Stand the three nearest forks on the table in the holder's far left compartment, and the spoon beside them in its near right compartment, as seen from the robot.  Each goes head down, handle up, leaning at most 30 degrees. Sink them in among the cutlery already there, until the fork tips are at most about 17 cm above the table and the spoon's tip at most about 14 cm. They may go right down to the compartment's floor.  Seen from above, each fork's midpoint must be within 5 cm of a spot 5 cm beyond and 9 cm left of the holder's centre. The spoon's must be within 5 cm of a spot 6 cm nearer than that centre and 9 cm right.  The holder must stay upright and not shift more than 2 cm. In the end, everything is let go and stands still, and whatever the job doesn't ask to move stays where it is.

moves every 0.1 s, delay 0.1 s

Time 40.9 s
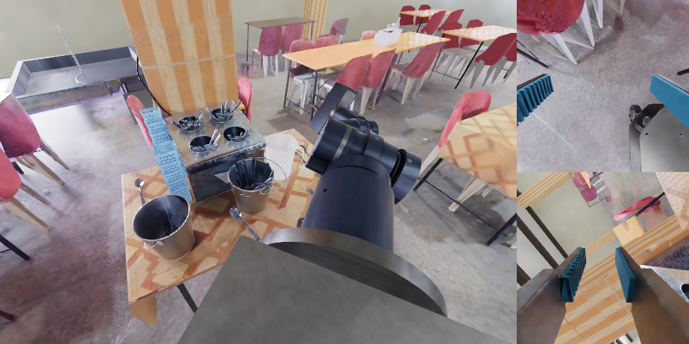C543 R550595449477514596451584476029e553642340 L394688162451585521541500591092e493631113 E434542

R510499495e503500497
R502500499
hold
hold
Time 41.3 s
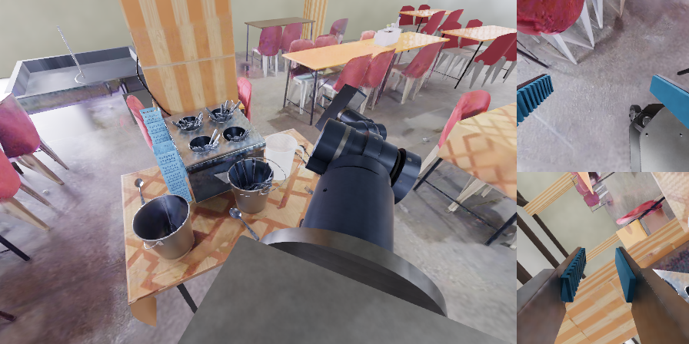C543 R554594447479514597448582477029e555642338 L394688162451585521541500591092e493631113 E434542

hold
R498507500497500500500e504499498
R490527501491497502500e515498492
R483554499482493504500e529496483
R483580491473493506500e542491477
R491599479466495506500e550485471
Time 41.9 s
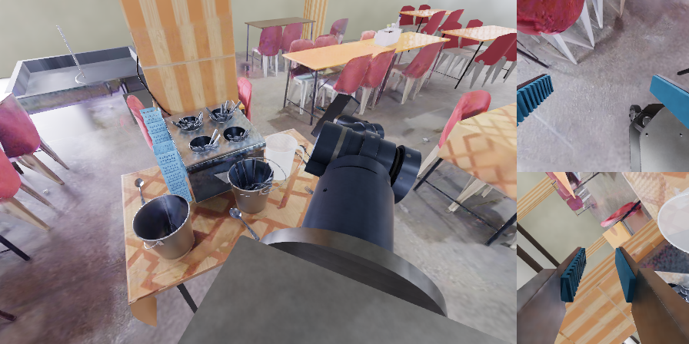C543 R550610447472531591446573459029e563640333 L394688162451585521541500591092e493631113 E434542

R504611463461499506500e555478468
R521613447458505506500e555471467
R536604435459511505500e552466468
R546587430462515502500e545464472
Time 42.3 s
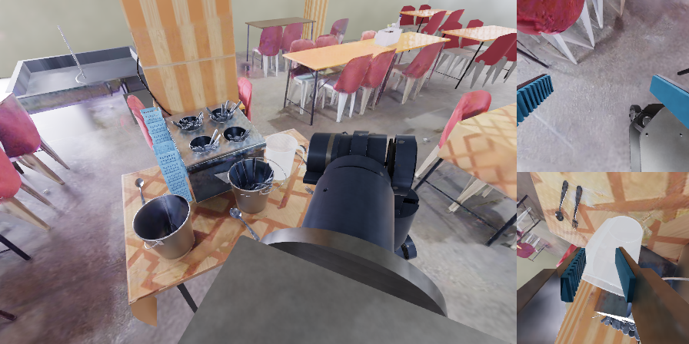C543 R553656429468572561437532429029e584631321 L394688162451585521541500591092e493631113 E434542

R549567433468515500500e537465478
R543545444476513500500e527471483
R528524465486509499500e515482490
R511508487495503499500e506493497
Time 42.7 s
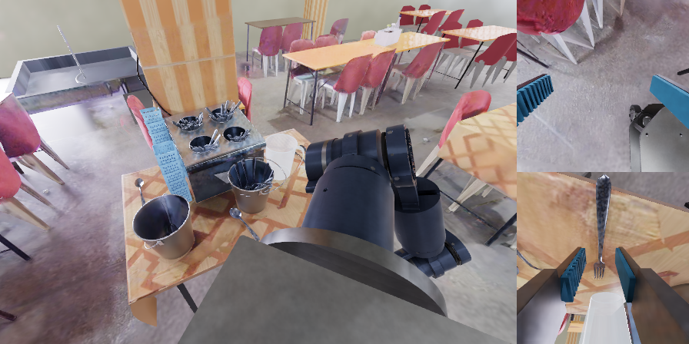C543 R571682404476592532422502437029e598619312 L394689162451585521541500591092e493631113 E434542

R502501498
R500500500
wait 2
R499509502e497504501
R497526504500501500500e490511502
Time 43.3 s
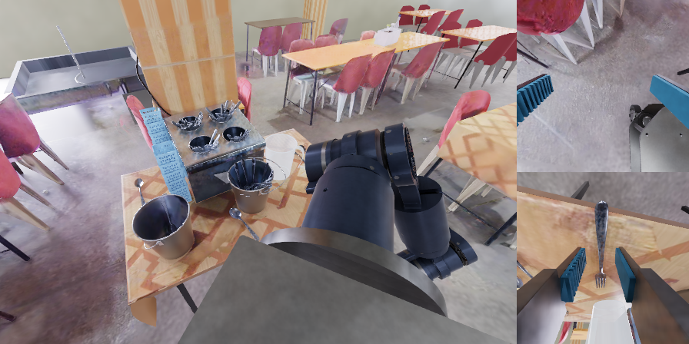C543 R573684402477593530421500438029e599617311 L394688162451585521541500591092e493631113 E434542

R496529504e489512502
R496515502e494506502
R498503501
hold
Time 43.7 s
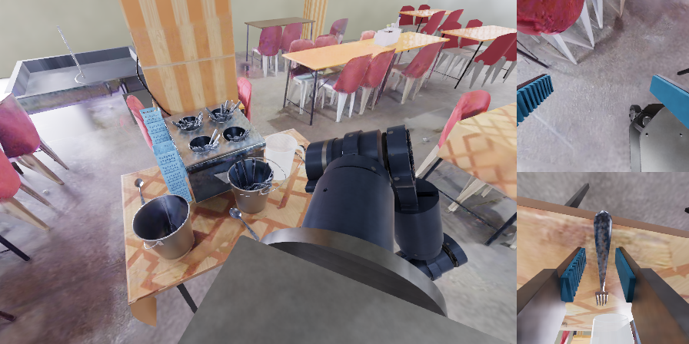C543 R572692403478593529421500439029e597620311 L394688162451585521541500591092e493631113 E434542

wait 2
R499502501e499501501
R498507502e497503502
R498508502e497503502
R498504501e499502502
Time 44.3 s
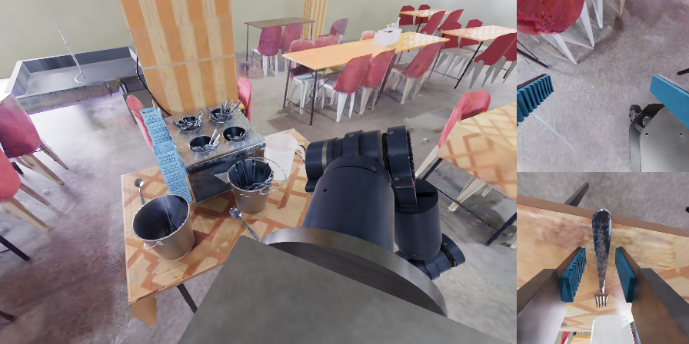C543 R571693404478593530421500439029e596621312 L394688162451585521541500591092e493631113 E434542

R495505503e497503503
Re500500501
R492506504e496505503
R491506504
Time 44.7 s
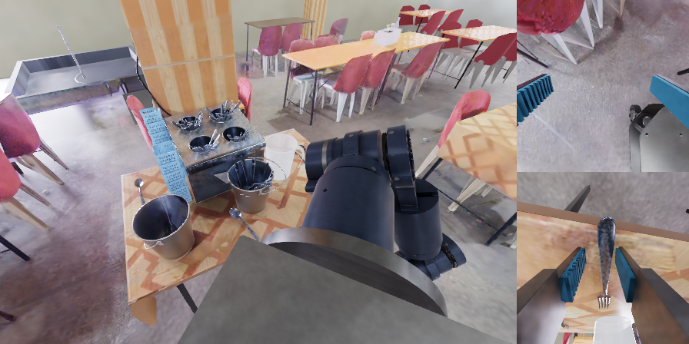C543 R573693403479593529420501440029e596621311 L394688162451585521541500591092e493631113 E434542

R491506504
R497501501e503497502
R491506503
R496501501
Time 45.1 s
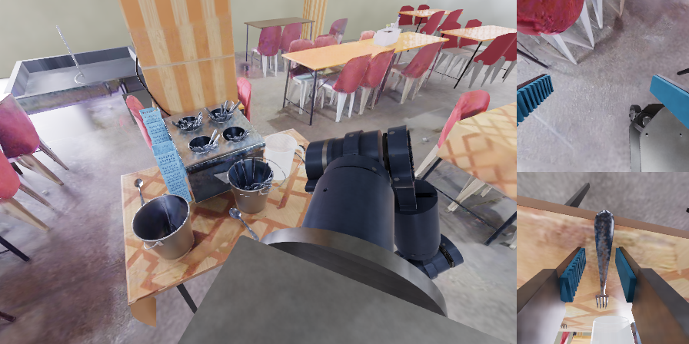C543 R572693404478593530421501439029e596621312 L394688162451585521541500591092e493631113 E434542

R491505503
R496502502
R491505503
R497501501
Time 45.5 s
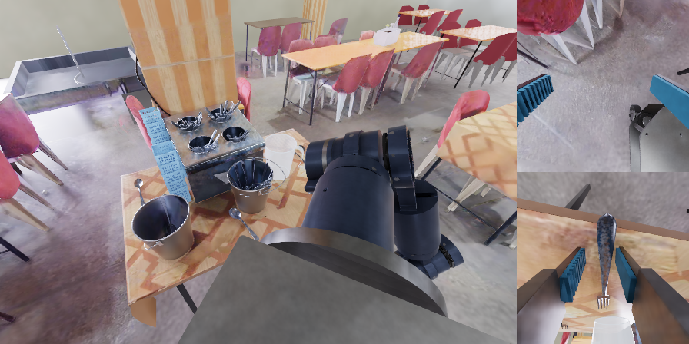C543 R573693403479593530421501439030e596621312 L394688162451585521541500591092e493631113 E434542

R488506504e497503504
R496501501
R488505504
R495502502
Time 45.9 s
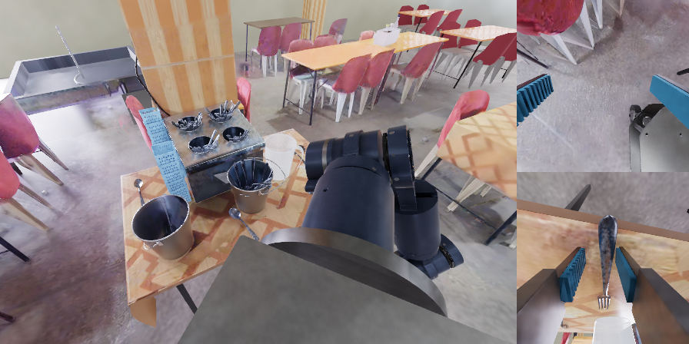C543 R573694404479593530421502439030e596621312 L394688162451585521541500591092e493631113 E434542

R490505503
R497501501
R492504501
R498502500
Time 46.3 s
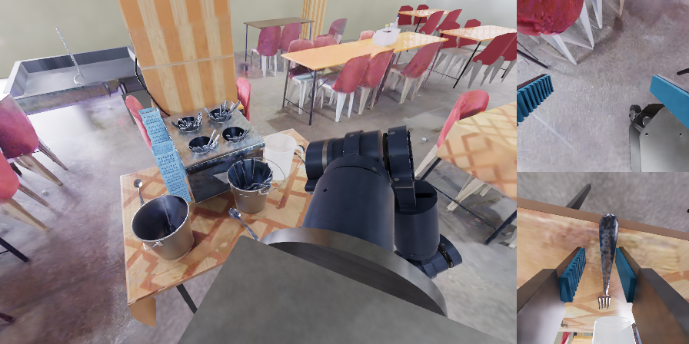C543 R572693404479593530421502439030e595622312 L394688162451585521541500591092e493631113 E434542

R489505502
R496501501e502498502
R488505502
R496502501
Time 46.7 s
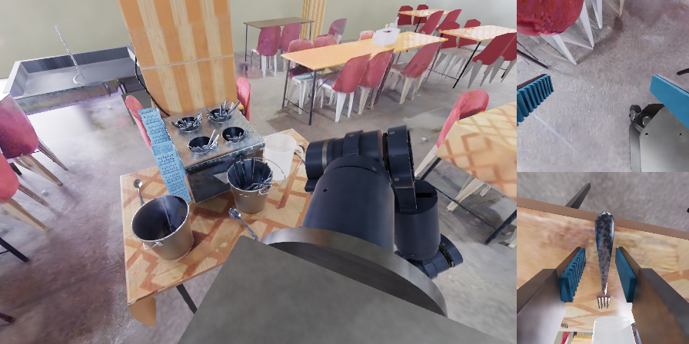C543 R572693404479593530421501439029e595621312 L394688162451585521541500591092e493631113 E434542

R489505502
R496501500
R491505498
R497502500
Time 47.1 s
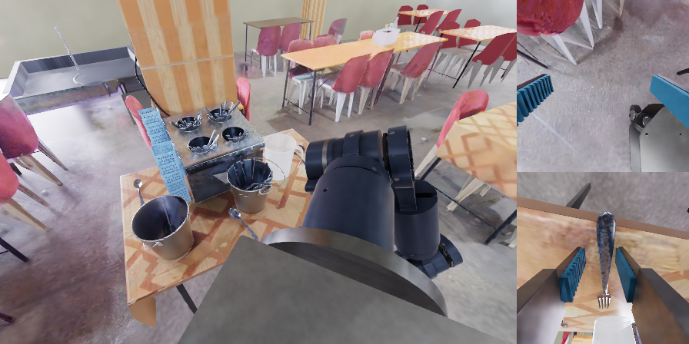C543 R572694404479593530421502439029e595621312 L394688162451585521541500591092e493631113 E434542

R491505501
R497501500
R488505502
R496502501
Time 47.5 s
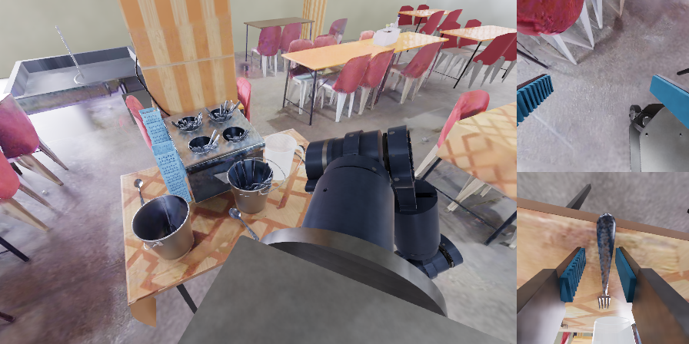C543 R572694404479593530421502439029e595621312 L394688162451585521541500591092e493631113 E434542

R493504500
R496502500
R490505501
R497502501
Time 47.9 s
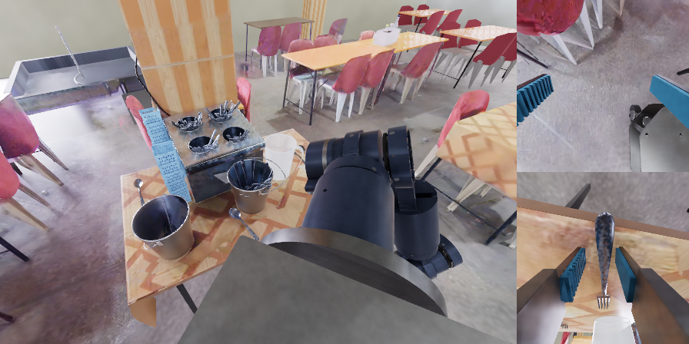C543 R572694404479593530421502439029e595622312 L394688162451585521541500591092e493631113 E434542

R489505502
R496501501
R486506503500500503500
R494502501
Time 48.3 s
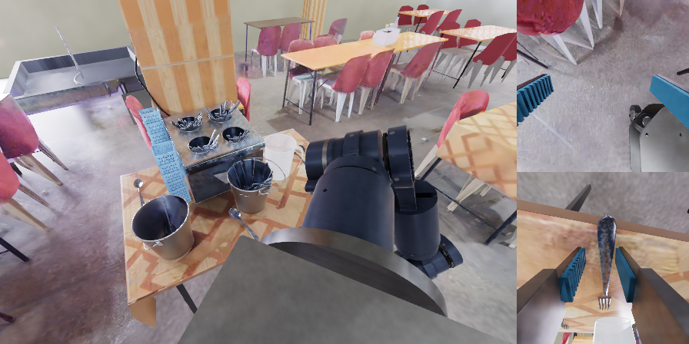C543 R573693404479593530421502439029e595621312 L394688162451585521541500591092e493631113 E434542

R489505502
R495502501e502498501
R491504502
R496501501
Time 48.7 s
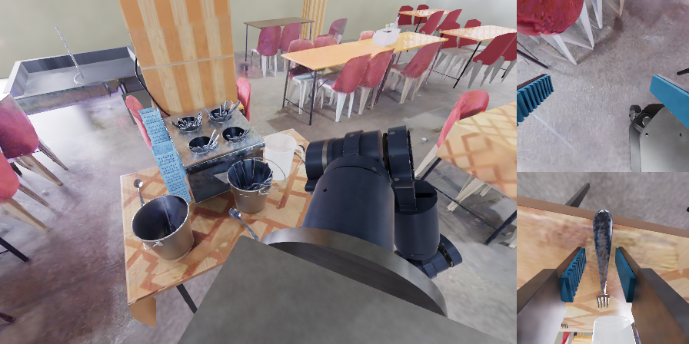C543 R572693404479593530421501439029e595622312 L394688162451585521541500591092e493631113 E434542

R491505502
R497502501
R491506502e497503501
R497503501500500502500
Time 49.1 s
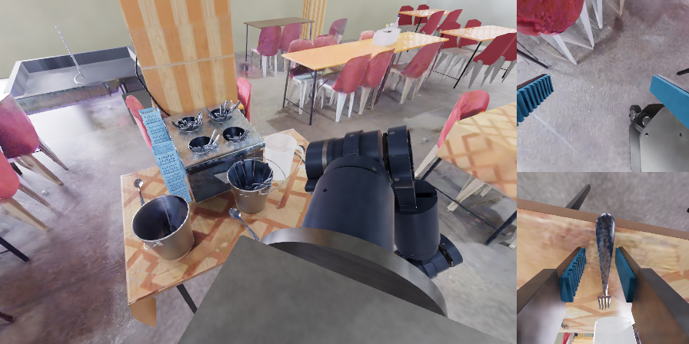C543 R573693404479593529421501439029e596621312 L394688162451585521541500591092e493631113 E434542

R500500500500500500500 B500500500
R500500500500500500500
R490500503
R496497501
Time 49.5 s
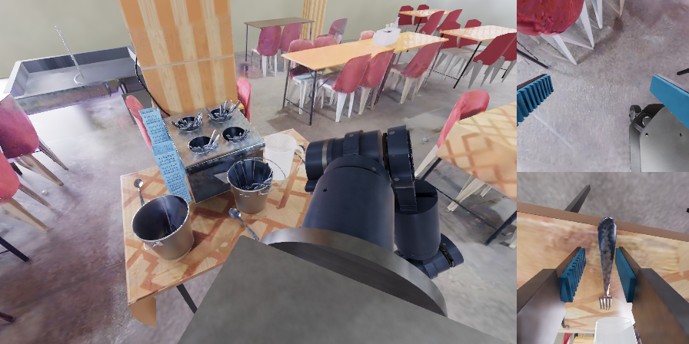C543 R573694404478593529420500439029e596621312 L394688162451585521541500591092e493631113 E434542

R500494500
R500495500
hold
hold
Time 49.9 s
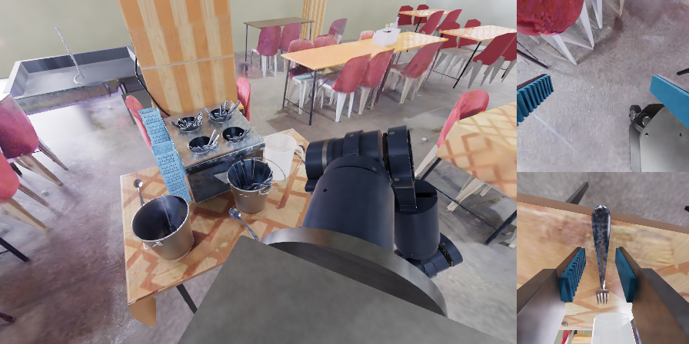C543 R571692404477593529421500439029e596621312 L394688162451585521541500591092e493631113 E434542

hold
R500502500e500501500
R500505500500499500500e499501500
R499506500e499501500
R499504500e499501500
hold
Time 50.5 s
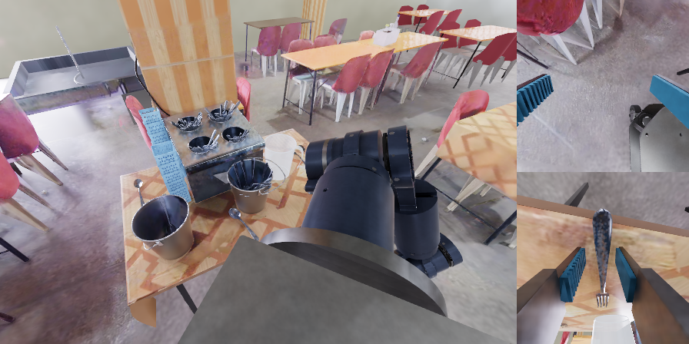C543 R571693404477593529421500439029e596621312 L394688162451585521541500591092e493631113 E434542

hold
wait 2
R501500500500499500494
R500500500500499500494
R500500500500500500492
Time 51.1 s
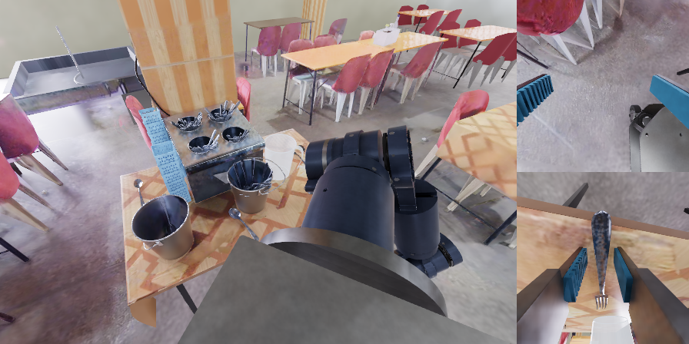C543 R571694404477593529422500438026e596621312 L394688162451585521541500591092e493631113 E434542

R500500500500500500493
R500500500500500500491
R500500500500500500492
hold
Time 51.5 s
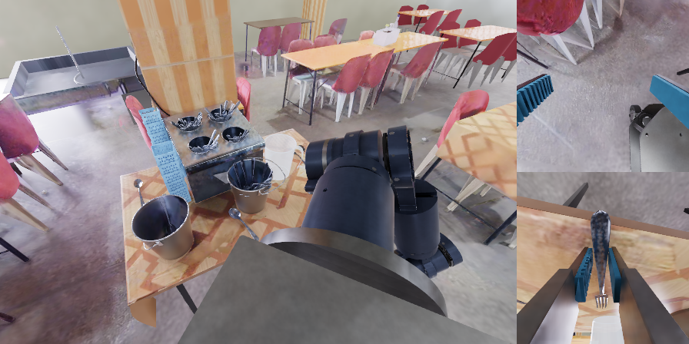C543 R571694404477593529422500438015e596621312 L394688162451585521541500591092e493631113 E434542

hold
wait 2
R500500500500500500495
R500500500500500500495
hold
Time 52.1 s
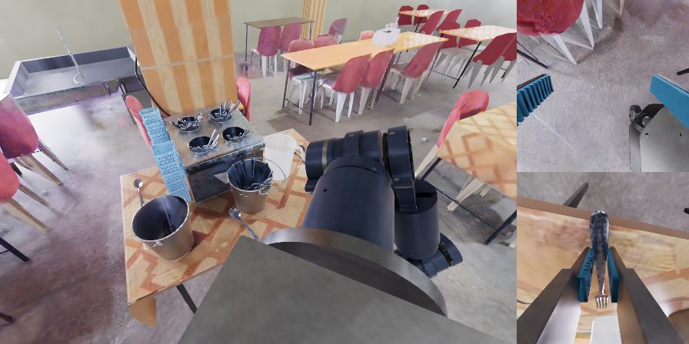C543 R571694404477593529422500438013e596621312 L394688162451585521541500591092e493631113 E434542

R500500500500500500504
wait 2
R501494499
R502488498
R503487497e509490498
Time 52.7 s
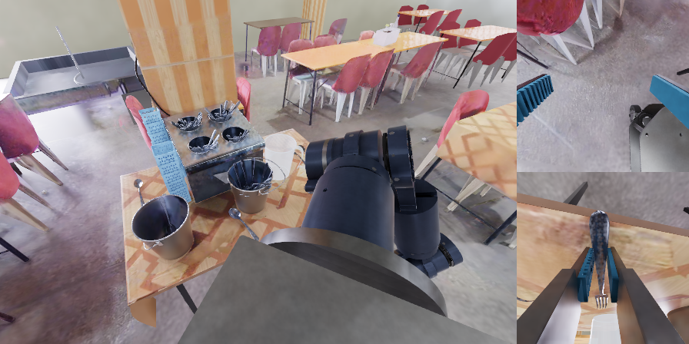C543 R571692404477593529422500438013e596621312 L394688162451585521541500591092e493631113 E434542

R502490498e509491498
R503490496500505500500
R505489494500511500500
R506490493500512499500
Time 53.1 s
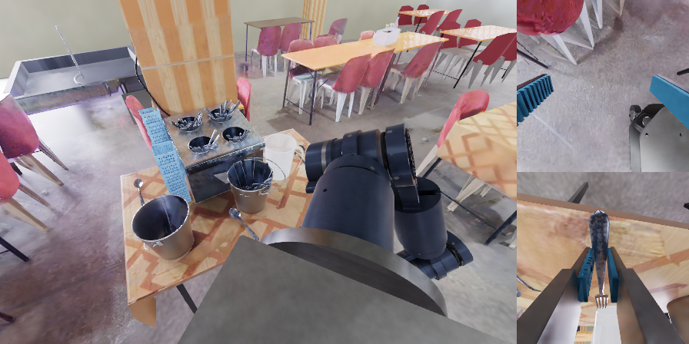C543 R572687403478593530418499443013e598618310 L394688162451585521541500591092e493631113 E434542

R506490494500512499500
R505489494500512500500
R505490494500511500500
R503495496500506500500
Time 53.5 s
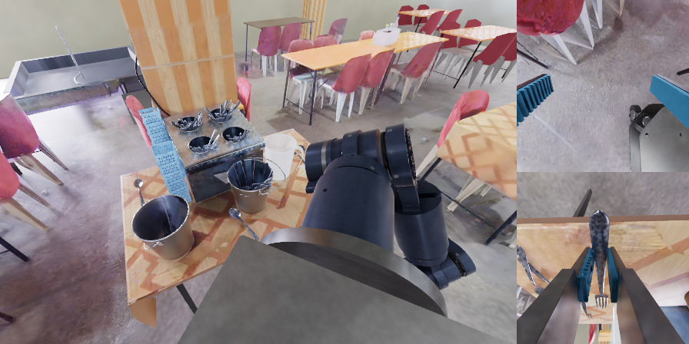C543 R575682400485593534409500459013e596619306 L394688162451585521541500591092e493631113 E434542

hold
hold
hold
R499498508503499500500e497504501
R495491530511497499500e488513505
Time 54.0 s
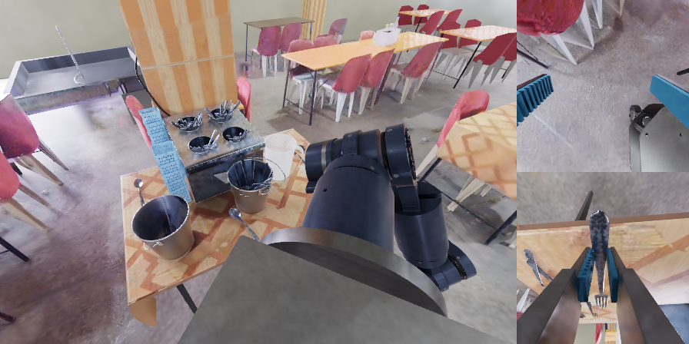C543 R576681399486593535408500462013e595620305 L394688162451585521541500591092e493631113 E434542

R490481556521495497500e477524511
R489467576528494495500e466532517
R492454584533495492500e457535522
R497442584536497489500e448535524
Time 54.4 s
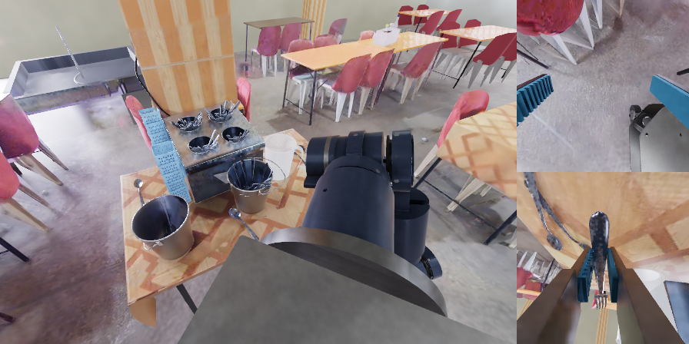C543 R573671425488577562412521457013e584630310 L394688162451585521541500591092e493631113 E434542

R503435574535499486500e443531526
R509433560531503484500e442525527
R513437545527506484500e445518526
R514447531521506485500e451512523
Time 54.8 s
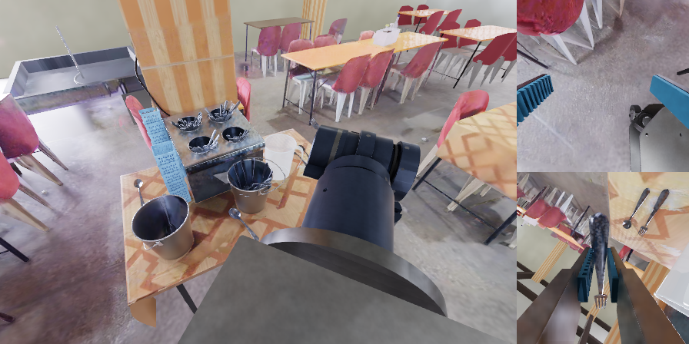C543 R575644454502540591422558476013e562642321 L394688162451585521541500591092e493631113 E433542

R512461519515506488500e462506518
R507477510508504493500e477503511
R502492503503501498500e491501504
hold
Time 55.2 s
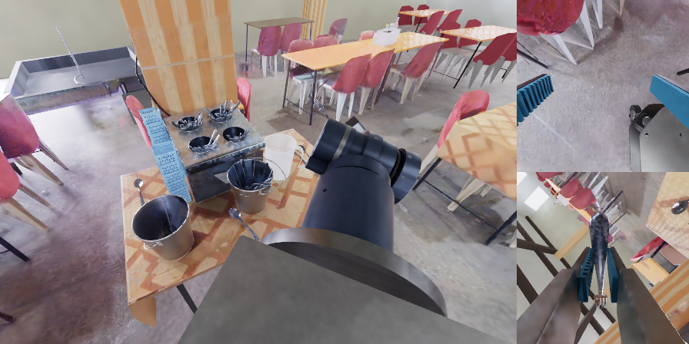C543 R579630461512522597431572493013e548645327 L394688162451585521541500591092e493631113 E433542

hold
hold
hold
R496500502e498500502
R484498507500497498500e496500506
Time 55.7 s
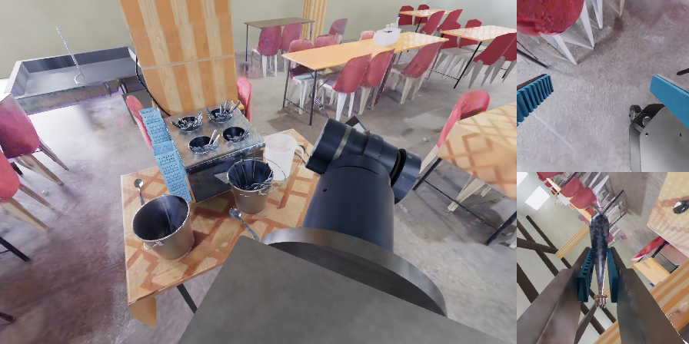C543 R579629461512521597431572493013e548645328 L394688162451585521541500591092e493631113 E433542

R468494514500492495500e494500511
R452490520501489494500e492499516
R437486523502486492500e490498520
R424481524503483489500e487496524
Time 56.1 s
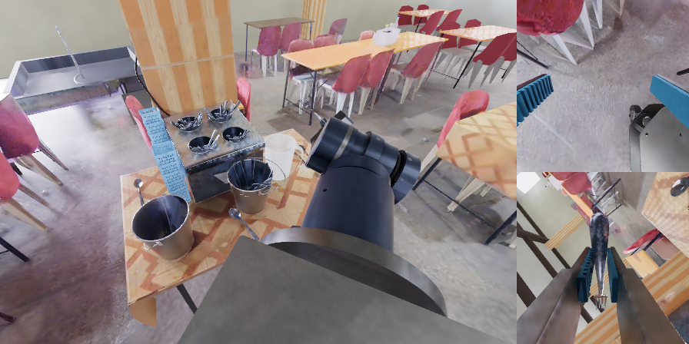C543 R563626468502520598438577485013e545644333 L394688162451585521541500591092e493631113 E433542

R414475524504481487500e486494528
R406469521506480484500e485492531
R400463515508479481500e483490533
R398459509511478479500e482487534
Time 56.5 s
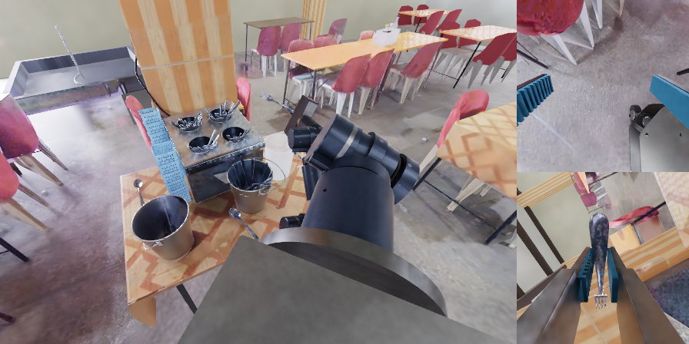C543 R525615478477516596464590476013e539641345 L394688162451585521541500591092e493631113 E433542

R398457503513478477500e482484535
R400456496515478474500e482481536
R405457490517479472500e483478536
R411459486519481471500e484476534
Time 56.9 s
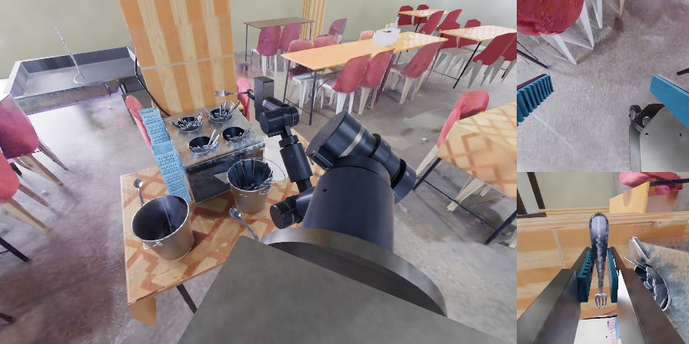C543 R481598478451512587507599490013e532634360 L394688162451585521541500591092e493631113 E433542

R420463484520483471500e485474532
R429468482521484470500e486473530
R439474483522486470500e488472528
R448480485522488470500e490472525
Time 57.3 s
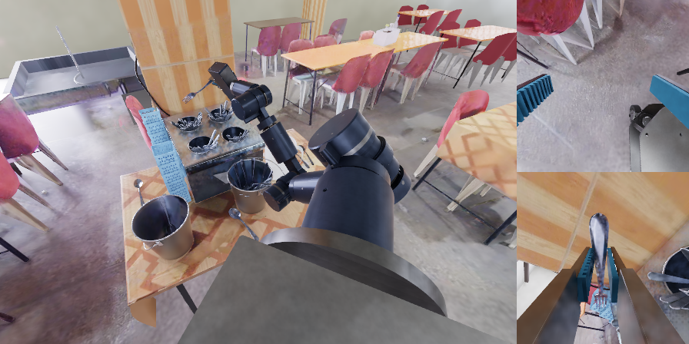C543 R447584471436514575549583527013e525624373 L394688162451585521541500591092e493631113 E433542

R458485488521490471500e492473523
R467489491519492473500e494473520
R475493495518494475500e495475517
R482495499517495477500e496478514
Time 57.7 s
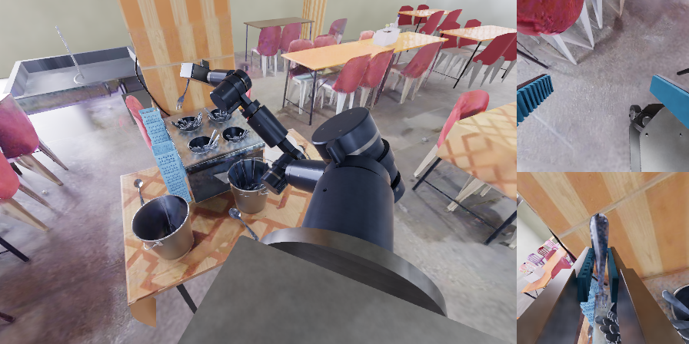C543 R430578466432521571571544555013e522612382 L394688162451585521541500591092e493631113 E433542

R488497501514496479500e497480512
R492499502512497482500e498482510
R495500503510498486500e499486508
R498500503506499490500e499490505
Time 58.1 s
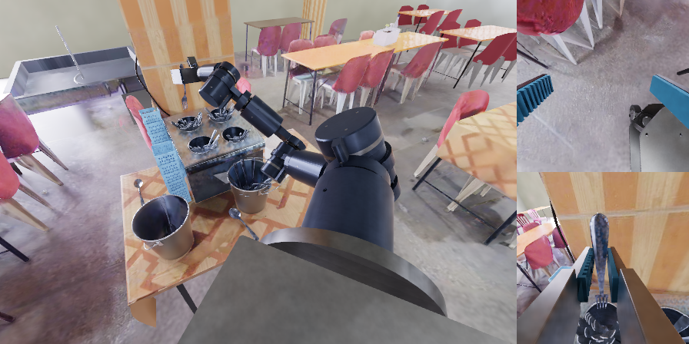C543 R425578467435526571575509565013e521605387 L394688162451585521541500591092e493631113 E433542

R499500502503499494500e499494503
Re500498501
hold
hold
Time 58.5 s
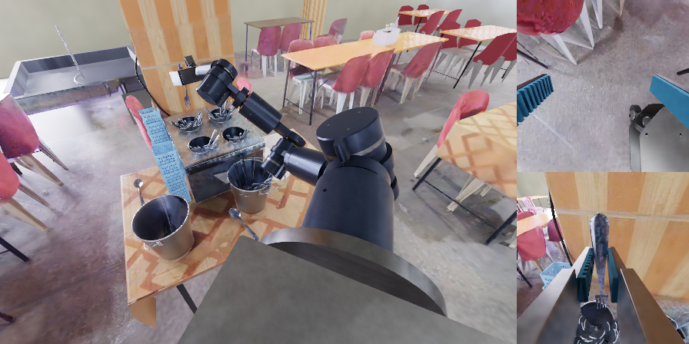C543 R424578467436528572575501566013e521602388 L394688162451585521541500591092e493631113 E433542

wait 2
R496522505498500498500e500505497
R489570514492500495500e499514491
R488607516488500493500e499521487
R493593509490500495500e501518488
